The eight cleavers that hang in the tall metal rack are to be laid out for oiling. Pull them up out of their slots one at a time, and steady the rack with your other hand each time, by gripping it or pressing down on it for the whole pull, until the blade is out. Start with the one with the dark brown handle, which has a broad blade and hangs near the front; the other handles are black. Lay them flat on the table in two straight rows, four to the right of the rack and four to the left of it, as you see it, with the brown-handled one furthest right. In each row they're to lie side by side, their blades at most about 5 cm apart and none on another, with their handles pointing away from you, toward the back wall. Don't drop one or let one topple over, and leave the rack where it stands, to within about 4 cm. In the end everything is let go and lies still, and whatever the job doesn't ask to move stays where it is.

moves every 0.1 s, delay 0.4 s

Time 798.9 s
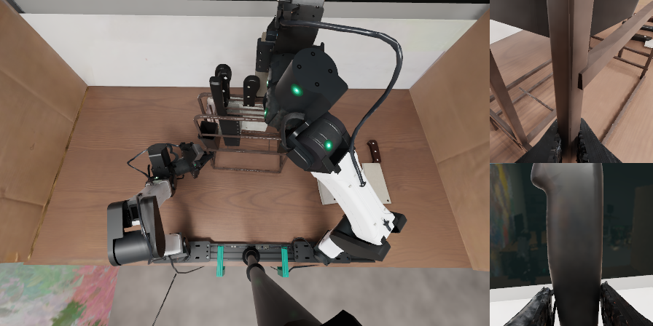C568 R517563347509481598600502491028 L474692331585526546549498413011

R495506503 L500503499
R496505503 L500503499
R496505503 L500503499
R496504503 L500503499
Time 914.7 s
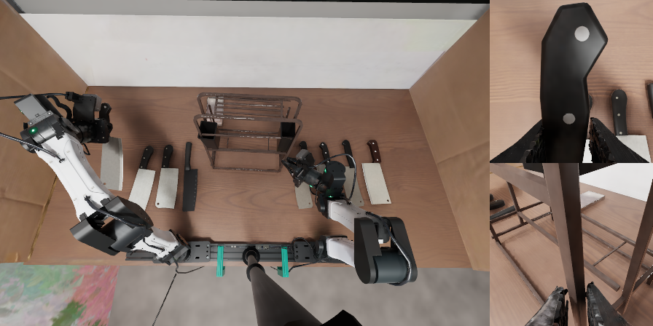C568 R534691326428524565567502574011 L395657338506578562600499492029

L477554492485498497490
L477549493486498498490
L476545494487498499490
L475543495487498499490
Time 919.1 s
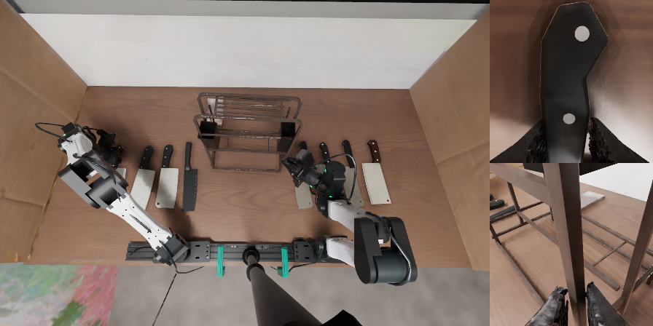C568 R534691326428524565567502574011 L370722336507598516600493499029

L507499500
L507499500
L506499500
L505499501
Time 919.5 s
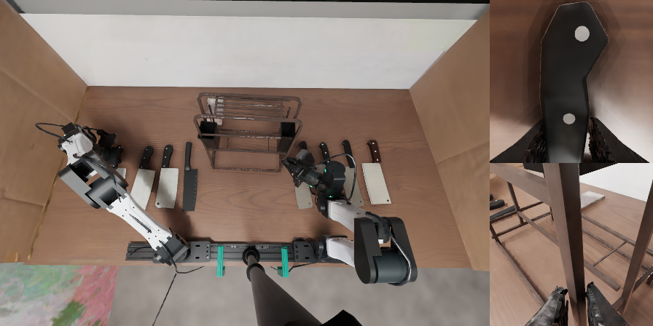C568 R534691326428524565567502574011 L370722336507598516600493499029

L504499501
L504499502
L503499502
L503499502
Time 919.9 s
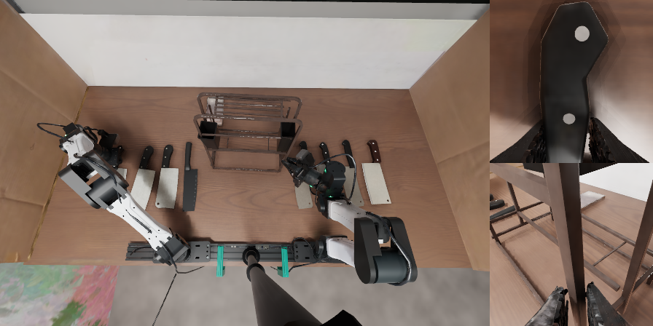C568 R534691326428524565567502574011 L371722335507599515600493499029

L503499502
R500500500500500500535 L502499502501501499516
R500500500500500500535 L502499502501501499516
R501498501502501499524 L501499502501501499514
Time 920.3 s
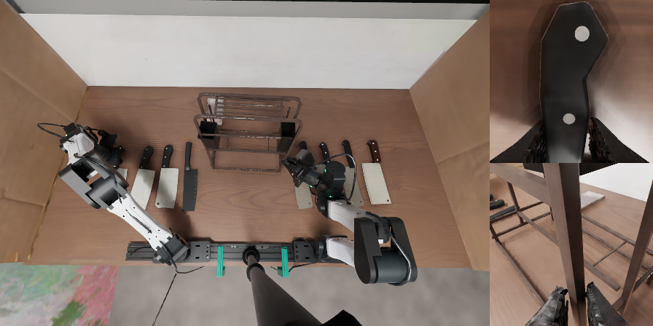C568 R534691326428524565567502574011 L371722335507599515600493499029

R503493504506501497500 L497499501
R503493504506502497500 L496499501
R503493504506502497500 L496499501
R503494504506502497500 L496499501
R503495503504501498500 L497499501
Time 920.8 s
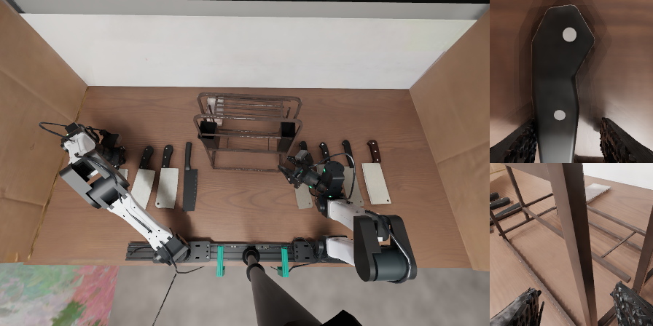C568 R534692325426526562566509575045 L372722335508599514600492499044

R510495494 L497484501
R517493487 L497469501
R523492481 L495455504
R516497483 L490458508504500504500
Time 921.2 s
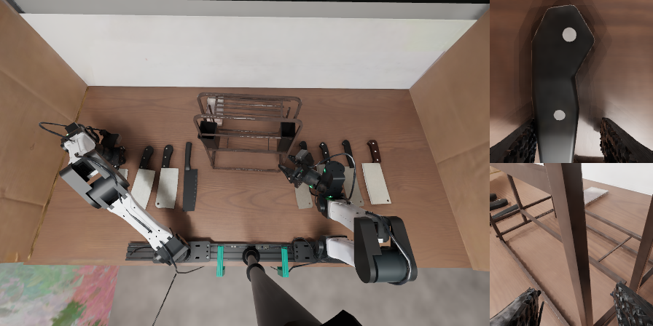C568 R534691326427525564567506574045 L372722335508599515600492499044

R513494482 L488452509505500506500
R514492480499497501500 L490446506504500505500
R517486480 L490441507504500506500
R511485485503497501500 L488449508505500507500
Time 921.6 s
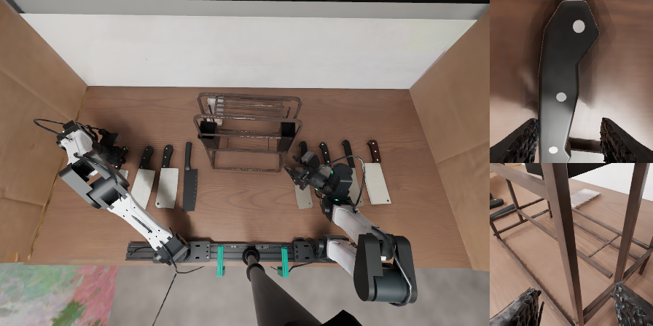C568 R539688323429525566569503573045 L374717334513599512599487499044

R511471487503496501500 L490441506505500507500
R513458487502496501500 L492429503504500506500
R510458494507497500500 L490442506505500507500
R504468499510496499500 L488472508504500506500
